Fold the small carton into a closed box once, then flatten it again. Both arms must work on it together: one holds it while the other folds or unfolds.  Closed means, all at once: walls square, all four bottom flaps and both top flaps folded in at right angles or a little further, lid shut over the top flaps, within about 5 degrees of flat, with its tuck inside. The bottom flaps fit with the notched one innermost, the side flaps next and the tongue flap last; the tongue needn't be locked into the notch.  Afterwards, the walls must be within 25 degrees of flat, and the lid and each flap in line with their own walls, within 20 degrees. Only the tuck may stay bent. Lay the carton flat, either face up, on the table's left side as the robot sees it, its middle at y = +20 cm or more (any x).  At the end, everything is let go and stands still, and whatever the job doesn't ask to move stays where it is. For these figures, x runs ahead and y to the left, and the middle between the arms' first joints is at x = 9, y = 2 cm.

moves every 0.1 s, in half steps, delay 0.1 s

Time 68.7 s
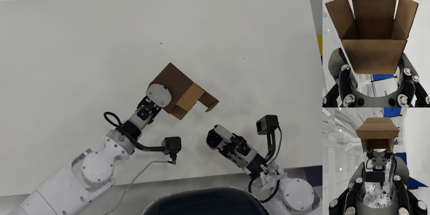C576 R537772304424492564484599494045e618751198 L507769327561514578485599494090e416733227

hold
R501502506 L500500500472492464490
R504504513502498498500 L500500500444486431490
R506504517502496498500 L504498499439486420490
R508502519502496500500 L504496500440486418490
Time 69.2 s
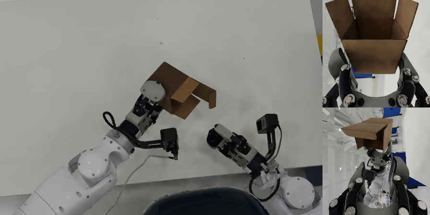C576 R537773306423492563485599494045e619751199 L506769327560515578526589463090e417736224

R506502517502496500500 L502498500438486418490
R506502517502496500500 L500496500438486418490
R506502519502496500500 L500496500440484418490
R508502519502496500500 L502496500440484418490e533542464
R504500513 L502496498438486418490e535542462
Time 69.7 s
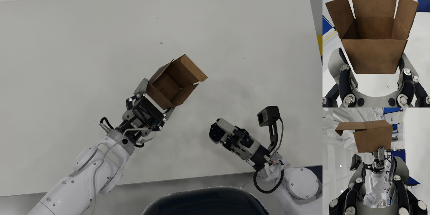C576 R539774309420491560485599494045e619752204 L506770328561515578577515437090e422743217

R501498506 L498496500438484418490
L498496502438484418490
L502496500438486418490
L500496500439484420490
L496498501437484420490
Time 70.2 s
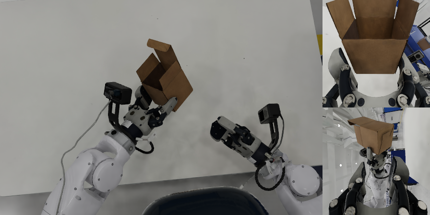C576 R539774310420491560485599494045e619752205 L506770327561515578560427467090e432752210

L498498500438484418490
L496496503438482418490e564532470
R479498522 L498500502465490453490e545520479
R457496541 L496498501494496487490
R461494536 L496500501
